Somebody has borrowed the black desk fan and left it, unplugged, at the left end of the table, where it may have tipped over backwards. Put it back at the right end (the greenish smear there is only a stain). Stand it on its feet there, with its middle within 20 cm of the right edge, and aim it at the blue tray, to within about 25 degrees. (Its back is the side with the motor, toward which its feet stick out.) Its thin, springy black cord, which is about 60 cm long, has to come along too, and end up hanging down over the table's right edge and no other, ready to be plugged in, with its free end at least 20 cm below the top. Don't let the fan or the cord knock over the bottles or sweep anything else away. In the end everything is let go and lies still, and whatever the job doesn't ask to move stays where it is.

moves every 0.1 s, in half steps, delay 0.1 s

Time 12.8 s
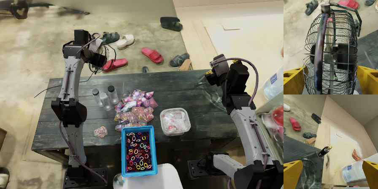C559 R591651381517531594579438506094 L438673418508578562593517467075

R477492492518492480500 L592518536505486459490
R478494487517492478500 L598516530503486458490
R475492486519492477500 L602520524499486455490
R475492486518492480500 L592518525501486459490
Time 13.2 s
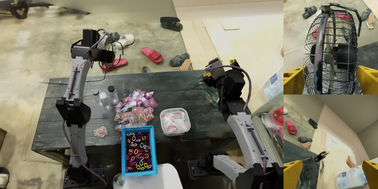C559 R587651381514519597572430503094 L450671421513573567597503478075

R474492484518492480500 L598508523503486460490
R474492484518492480500 L600506518501486459490
R474492483518492480500 L595502518503486460490
R473490481518492480500 L598492512506486461490
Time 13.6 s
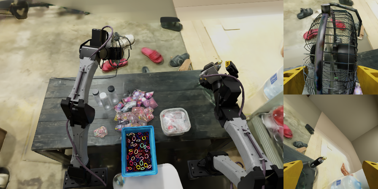C559 R583651379511509599566425500094 L461668422519568571598489485075

R471490481518492480500 L595488507504486462490
R470490480518492480500 L594490497500488463490
R479492485511496485500 L570492498501492471490
R479490485512496487500 L568476497506492472490
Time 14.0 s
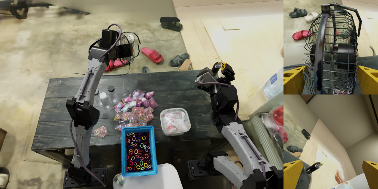C559 R579651377506499600559419496094 L474664422524563574596473492075

R475482482518494486500 L567466490508492473490
R472482479519492484500 L576456480508492471490
R478488483514494486500 L566454478507496475490
R475486482514494486500 L566434471511498474490
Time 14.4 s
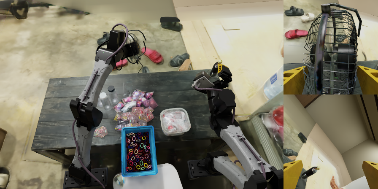C559 R575650375502491600554416491094 L483662421525559577593464497075

R470482480518492486500 L563416470517498472490
R467478477520492485500 L564400466520498468490
R475484482514494488500 L552412468516500474490
R475482482514494488500 L552422462514500475490
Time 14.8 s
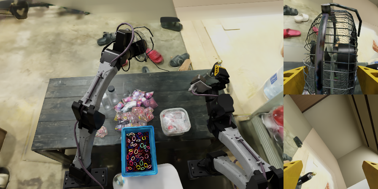C559 R571648372498482598549414486094 L493655417530553580589455497075

R472476479519492488500 L552426464514500475490
R466472475521490487500 L558420457516500474490
R473480481514494488500 L548428464513502478490
R471476481516494487500 L548426459513504478490
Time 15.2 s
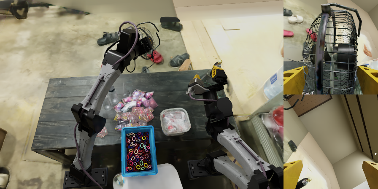C559 R568645370494474596545413480094 L500646412533546582585447496075

R470470478519492488500 L547424457513506478490
R464468476521492487500 L549412450516506474490
R471480481515492490500 L543414457516506476490
R469476482515492490500 L542406449518506475490
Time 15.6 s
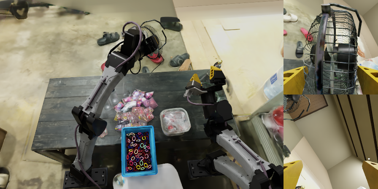C559 R563640366489464593541414471094 L507639406538540583580440493075

R465474484517492489500 L539408446516506476490
R459466480521490487500 L541412442514506477490
R466476486514492488500 L535434454511508480490
R465470484517492489500 L537430453513508480490
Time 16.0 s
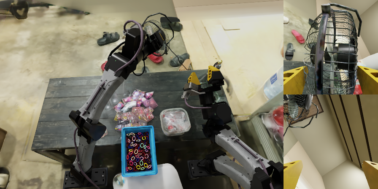C559 R559636364485457589538415465094 L513629398542533584574434488075

R464460480522490489500 L533422448514508477490
R459450478524490490500 L535416436514510477490
R467458481520492492500 L530430447511510480490
R461438477527492491500 L535418432513512478490
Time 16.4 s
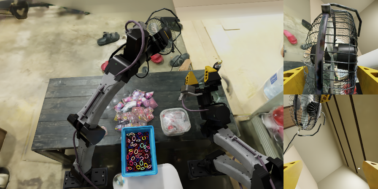C559 R555633362480451585536416460094 L516620392546526585569430484075

R453414469536490492500 L539406420515514472490
R443394465543488494500 L541386399517518467490
R440390464545490493500 L537368382520522464490
R440392464543492494500 L524364376519522462490
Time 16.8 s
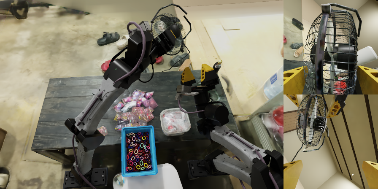C559 R548622359475438574537423448094 L522610380553517583561424477075

R439390462543494495500 L514368380517520463490
R460418471533496495500 L510416423512514476490
R479450480520498496500 L511458463507510484490
R492472486512500497500 L514486492503506492490
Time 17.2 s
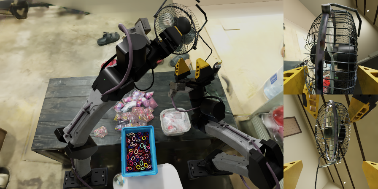C559 R540610355471427562537432437094 L523592363561502579547418466075

R495474487511498500500 L515494500504504494490
R495474487509498501500 L515494500504504494490
R495474487510498503500 L517494500503506497490
R496478489507498501500 L514502498
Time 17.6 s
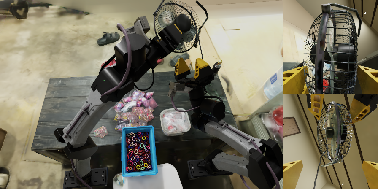C559 R540609355471426560536433435094 L523590363561499579545417465075

R498488494 L514504498
R499496498 L513502499
L513502499
L511502500
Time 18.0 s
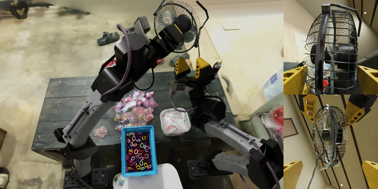C559 R539607354471424558537435434094 L524590363562500579544417465075

L510502503
L507504501
L504504500
hold
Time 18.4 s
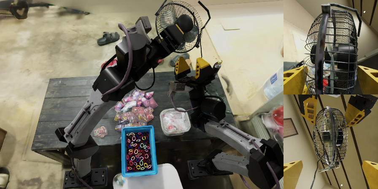C559 R539607354471424558537435434094 L525590363563499578544417464075

hold
hold
hold
hold
hold
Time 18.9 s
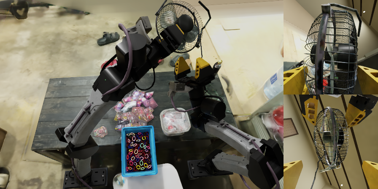C559 R539607354471424558537435434094 L525590363563499578543417464075

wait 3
L501504502
L501504502
R497494503499500503500
R493488509498502505500
R483476522496502510500
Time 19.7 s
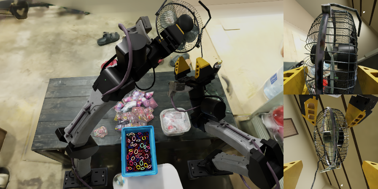C559 R539606353471424558538435434094 L525590363563499578543417464075

R474472538490506513500
R478472548487508512500
R488472546491508510500
R495470541494506507500
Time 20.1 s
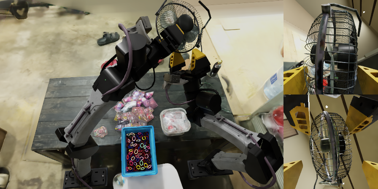C559 R535599357474424559541436435094 L525590363563499578543417464075

R492474540495504504500
R497486531495504504500
R501498523495504504500
R503508518494504502500
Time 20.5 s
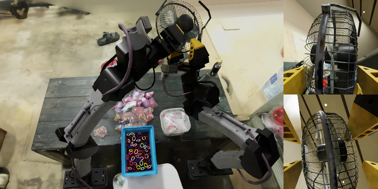C559 R533594361476423559541436435094 L525590363563499578543417464075

R505510517494504502500
R505510517494502502460
R504510516494502502460
R507500508500502504460
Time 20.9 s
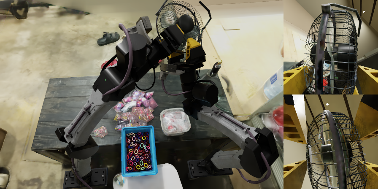C559 R532595363475425561540435436078 L525590362563499578543417464075

R507500506500502504460
R507500506499502503460
R509500505
R509500505
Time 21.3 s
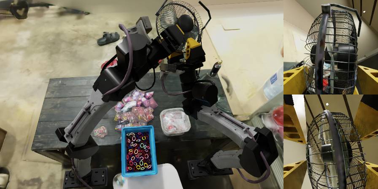C559 R532595363475425561541435436078 L525590363563499578544418464075

R509500505
R509500505
R508498503
R508498503
R507498501
R507498501
R507498501 L499498496499500498520
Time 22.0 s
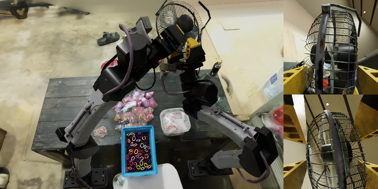C559 R532595363475425561541435436078 L525590363562499578544418464075

R507498501 L499498496502500499520
R506498500 L491500489500500500517
R491490482506496500490 L485514480
R478484472511488496490 L472518464
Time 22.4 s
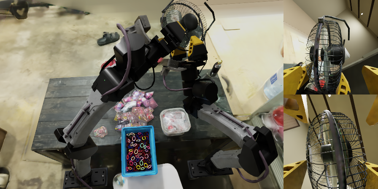C559 R536597367483428567539433437078 L524588362562496578542417463093

R479484474511488496490 L464520448
R490480480510492494490 L455522436
R502476488508498493490 L450520436
R508478493506500493490 L467522460498496505500
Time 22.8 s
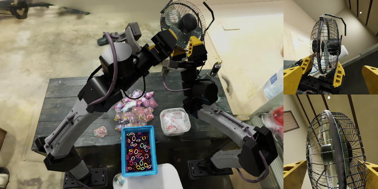C559 R535597366480427565539433437078 L517587352564496577541417462093

R536464503504508494490 L461530488496492506500
R565448511504516494490 L454544510493488509500
R578438507507520497490 L452550519492486512500
R588426495511520500490 L445542535495482509500
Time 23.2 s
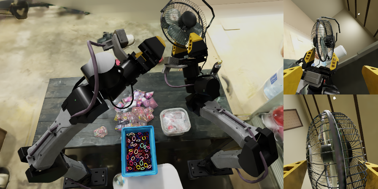C559 R538597371479431569532428438078 L509586346563495577540417461093

R588424488510518498490 L446540548495482509500
R591426489507518497490 L446542558495482509500
R569436485508512499490 L468544549493486509500
R569440483506510500490 L472544548493490509500
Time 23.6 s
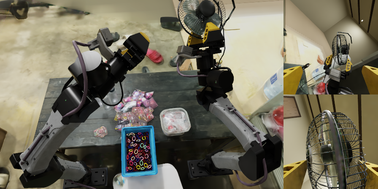C559 R551590375485432572522427435078 L498587351555494583544417465093

R573442484504508499490 L466542550493490509500
R587438485502512499490 L455542559492486507500
R568440477507508501490 L469538545494490507500
R567440469508508503490 L468538543494490507500
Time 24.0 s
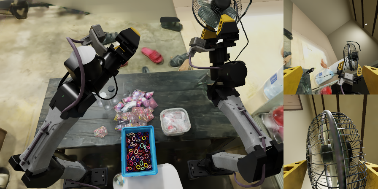C559 R565586379491436576514423437078 L490589359549495587547417469093

R573442466503508501490 L461540548492490507500
R588444471500510500490 L451542554492488507500
R569448468505508502490 L466540544492492507500
R566452465503506503490 L466542544492492507500
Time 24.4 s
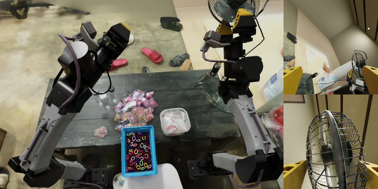C559 R575583379494440580510420440078 L483590364544495590548417472093

R568460466497506503490 L460540546491490506500
R586462468493508503490 L449544555491488506500
R566460465500506504490 L465544546491492506500
R561468465499506507490 L465548546490492506500
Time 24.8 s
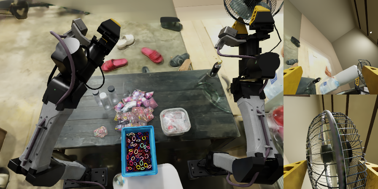C559 R588583380500447585508415447078 L475590370539495592550417474093

R562480466492504507490 L459548549490492506500
R573488468487506510490 L447550556490488506500
R558482468494506507490 L464550549490492506500
R550488469495504509490 L485552538487496505500
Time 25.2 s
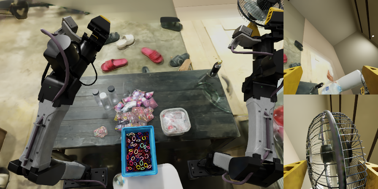C559 R602587380507459591510410458078 L465590374533494594551417477093

R547498472491502510490 L500552532487498505500
R559514476486504512490 L504552531487498505500
R544500476493504509490 L502552532487498505500
R539504478493502509490 L502550532487498505500
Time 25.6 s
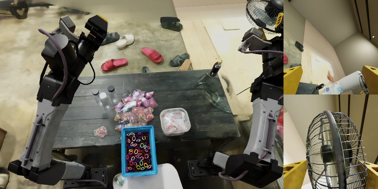C559 R612593379511470595515406469078 L465590374533494594551417476093

R538516482490502513490 L502550532487498505500
R549534487484504515490 L502544527489498504500
R538518487491504510490 L502530516493498503500
R536528492490502513490 L500512506
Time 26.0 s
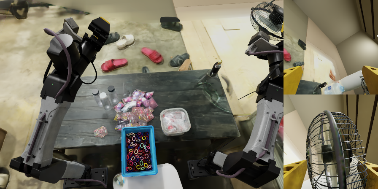C559 R617599378513479597521405476078 L465595378533499594553417481093

R538548498484502515490
R546568501478502520490
R538556504484504515490
R536568505483502517490
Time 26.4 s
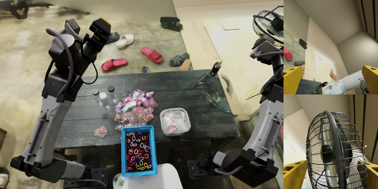C559 R622605377514488598528405484078 L465596378533500594553417481093

R535582506480502519490
R539596506475502523490
R533580506480502519490
R530580505481500518490
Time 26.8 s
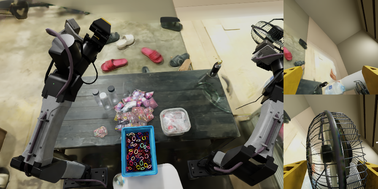C559 R626616378515500599536407494078 L465596378533500594553417481093

R524584501480500521490
R524596501477500524490
R520582503482500520490
R517584504482498520490
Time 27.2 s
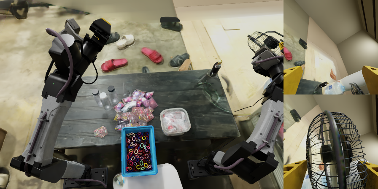C559 R629629379513513598546411505078 L465596378533500594553417481093

R513588501480498521490
R511600500477496524490
R508584499482498520490
R504586499481496523490
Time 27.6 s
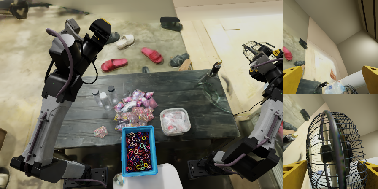C559 R630639379511522597553416513078 L465597378533500594553417482093

R497588499481496523490
R493598499478494526490
R495584498481496523490
R490586497482494525490
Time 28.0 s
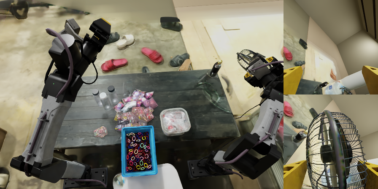C559 R630653379506534594562425524078 L465597378533500594553417482093

R484586498482494525490
R476598499480492530490
R480582499484494524490
R474584500483492526490
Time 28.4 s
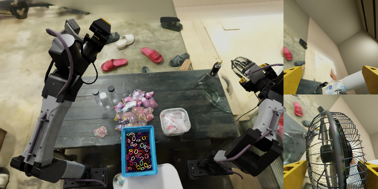C559 R629663379502541591568433529078 L465597378533500594553417482093

R463584500481490527490
R451594502479488532490
R458578502483490526490
R453576502483490528490
